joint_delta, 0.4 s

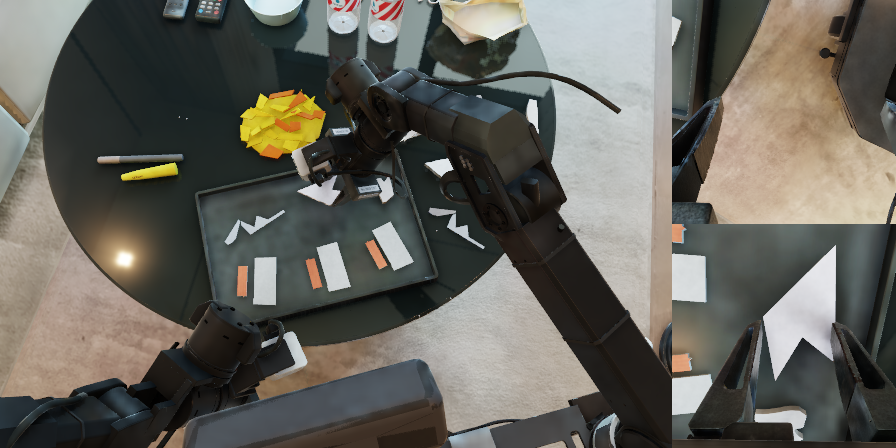R joints 22 151 -129 48 22 -73, 438 -74 58, -5 46 -89, 99 10 0, 42. L joints -49 102 -29 -8 -2 29, 174 91 102, 7 -34 -94, -98 -20 0, 99. Camera 103 6 819, 34 -9 -94, -25 -97 0

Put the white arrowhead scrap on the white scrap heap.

R466466574422491582458 L500500500500500500501
